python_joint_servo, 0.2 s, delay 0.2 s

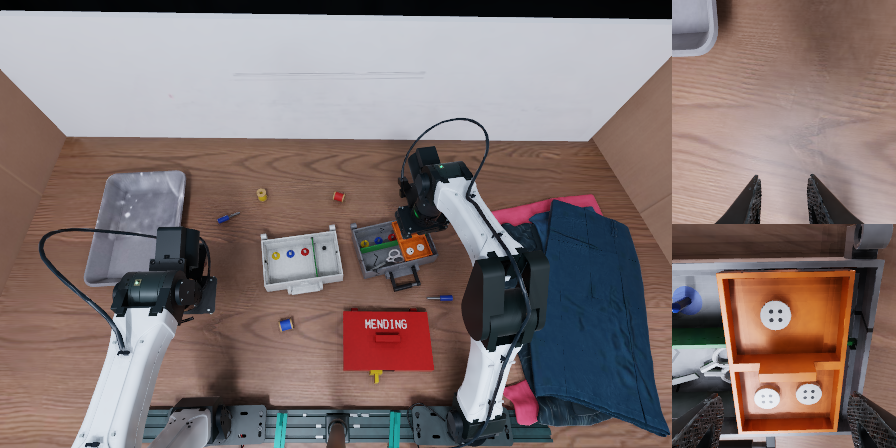R joints 10 122 101 -67 0 -5, 415 -183 93, 5 0 -100, 25 -97 1, 58. L joints 1 68 56 -63 -13 2, 232 296 172, 24 23 -94, 6 -97 -23, 21. Camera 41 18 876, 45 -1 -89, 0 -100 1
right.servo_j([0.172, 2.131, 1.768, -1.162, 0.003, -0.087])
right.gripper.move(0.058)
left.servo_j([0.009, 1.192, 0.980, -1.106, -0.223, 0.035])
left.gripper.move(0.021)

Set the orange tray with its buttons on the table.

right.servo_j([0.168, 2.180, 1.766, -1.150, 0.002, -0.093])
